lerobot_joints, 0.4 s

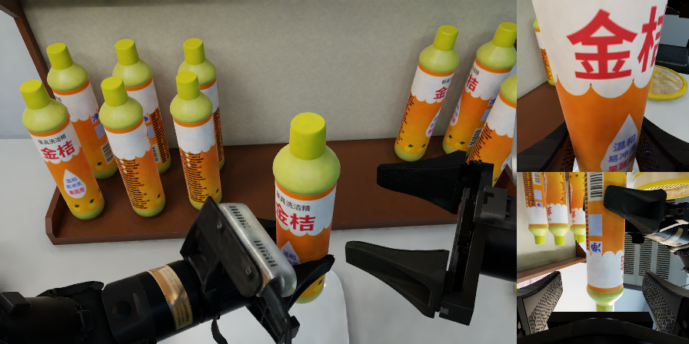R joints 12 66 -31 -76 -51 58, 241 -63 268, 43 89 -17, -90 44 1, 83. L joints -36 89 -30 34 -48 -21, 265 -13 183, 48 -85 -21, -87 -50 0, 42. Camera 22 32 550, 69 0 -72, -1 -100 -1
{"right_j1.pos": 12.4, "right_j2.pos": 66.5, "right_j3.pos": -31.2, "right_j4.pos": -76.3, "right_j5.pos": -51.1, "right_j6.pos": 57.8, "right_grip.pos": 83, "left_j1.pos": -36.2, "left_j2.pos": 89.0, "left_j3.pos": -30.2, "left_j4.pos": 33.7, "left_j5.pos": -48.3, "left_j6.pos": -20.8, "left_grip.pos": 43}

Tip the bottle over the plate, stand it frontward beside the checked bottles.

{"right_j1.pos": 17.3, "right_j2.pos": 69.5, "right_j3.pos": -33.5, "right_j4.pos": -72.4, "right_j5.pos": -47.5, "right_j6.pos": 55.3, "right_grip.pos": 84, "left_j1.pos": -36.6, "left_j2.pos": 89.1, "left_j3.pos": -30.2, "left_j4.pos": 33.6, "left_j5.pos": -48.4, "left_j6.pos": -20.4, "left_grip.pos": 0}
